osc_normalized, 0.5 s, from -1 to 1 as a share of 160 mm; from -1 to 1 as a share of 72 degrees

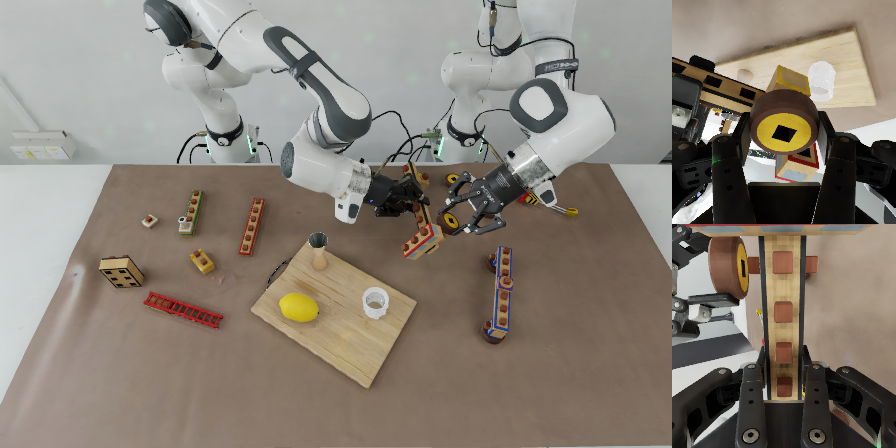R 466 159 181, -6 87 -50, 3 -49 -87, 32. L 540 207 213, 15 -67 -72, 88 43 -21, 52. Camera 1043 -50 897, -59 1 -81, 1 100 1

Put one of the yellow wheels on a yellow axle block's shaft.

[0.000, 0.000, 0.000, 0.000, 0.000, 0.000, 1.00, 0.001, -0.002, -0.006, 0.002, -0.003, 0.001, 0.73]
